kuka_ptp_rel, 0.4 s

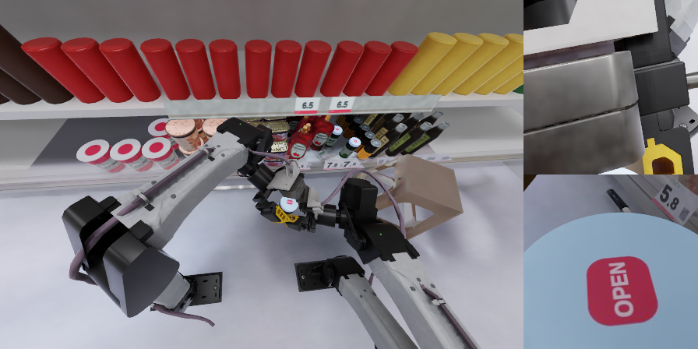R joints 0 45 28 -29 -60 -42, 192 -85 151, 34 87 -35, 93 -37 -1, 44. L joints -37 108 97 -84 64 93, 183 -92 206, -57 -70 -44, -79 61 5, 72. Camera 77 11 572, 48 -8 -87, -9 -100 4

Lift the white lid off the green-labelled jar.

R: PTP_REL {A1 0.00, A2 0.00, A3 0.00, A4 0.00, A5 -0.01, A6 -0.05}
R: GRIP(33.1)
L: PTP_REL {A1 0.06, A2 -0.16, A3 -0.24, A4 0.42, A5 0.05, A6 -0.38}
